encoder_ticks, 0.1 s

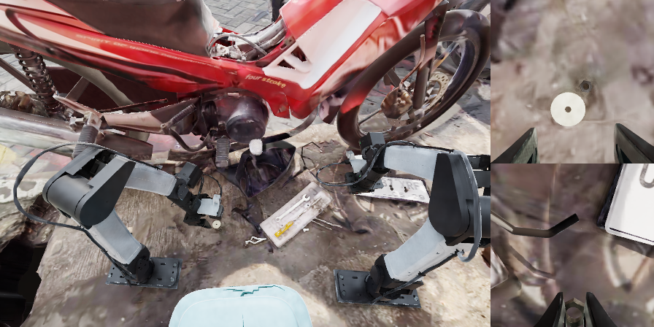R joints 0 100 53 -38 1 -10, 300 -331 116, 10 -2 -100, 17 -98 3, 15. L joints -23 101 33 -18 27 72, 187 171 65, -12 -44 -89, -99 11 7, 51. Camera -80 -6 834, 55 7 -83, 7 -100 -4
2048,3183,2652,1619,2059,1937,15,1792,3195,2424,1839,2354,2870,51

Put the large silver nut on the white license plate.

1923,3243,2697,1680,2070,1896,0,1788,3211,2431,1847,2356,2856,53
